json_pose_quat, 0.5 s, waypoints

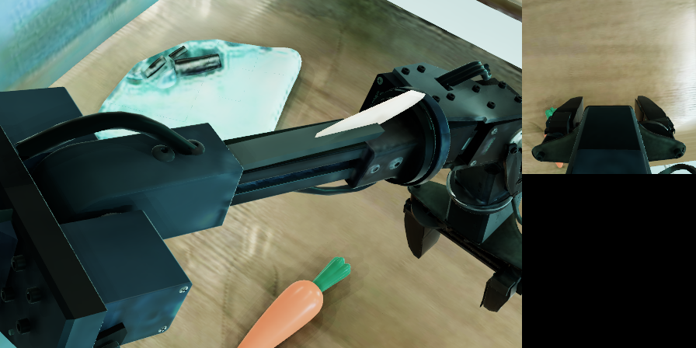R 367 -123 81, 2 -5 -100, -8 -100 5, 56. Camera 54 -207 595, 44 38 -81, 65 -76 0
{"arm": {"position": [0.367, -0.123, 0.081], "rotation": [0.027, 0.999, -0.040, 0.013], "gripper": 0.056}}

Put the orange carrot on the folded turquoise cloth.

{"arm": {"position": [0.312, -0.065, 0.081], "rotation": [0.005, 0.998, -0.059, -0.002]}}
